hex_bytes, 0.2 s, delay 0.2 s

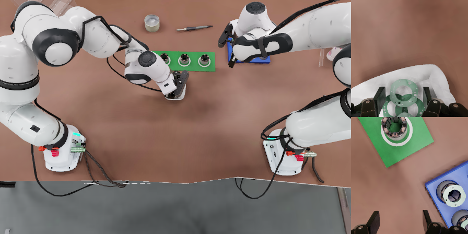R 305 1032 627, 0 100 0, 47 0 88, 64. L 28 1119 503, 37 93 4, -37 19 -91, 53. Camera 1142, 1 95 31, 100 -1 0

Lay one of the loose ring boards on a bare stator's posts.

8008008008008008004007FC80480180080080060D
